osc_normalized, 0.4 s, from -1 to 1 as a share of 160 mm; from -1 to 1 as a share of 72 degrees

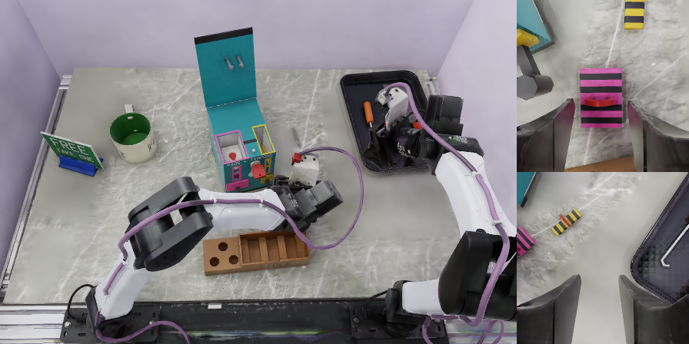R 347 -267 180, 60 51 -62, 65 -76 -1, 39. L 276 -94 41, 71 -10 -70, -12 -99 2, 50. Camera -174 22 975, 50 -3 -87, -2 -100 3

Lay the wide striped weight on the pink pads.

[0.000, 0.000, 0.000, 0.000, 0.000, 0.000, 0.12, -0.001, 0.002, 0.004, 0.000, 0.000, 0.000, -0.11]
